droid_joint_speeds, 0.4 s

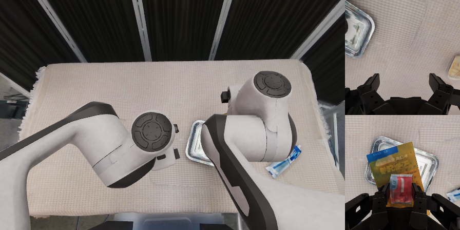R joints -5 -14 8 -148 3 134 -48, 423 -227 203, 0 0 -100, 7 -100 0, 37. L joints -47 -14 14 -148 24 140 65, 402 22 219, 24 8 -97, -32 95 0, 85. Camera 229 -46 854, 36 2 -93, 2 -100 -1

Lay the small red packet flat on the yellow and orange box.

[0.00, -0.12, -0.01, 0.04, 0.02, -0.16, -0.01, 0.27, 0.00, 0.00, 0.00, 0.00, 0.00, 0.00, 0.00, 0.00]
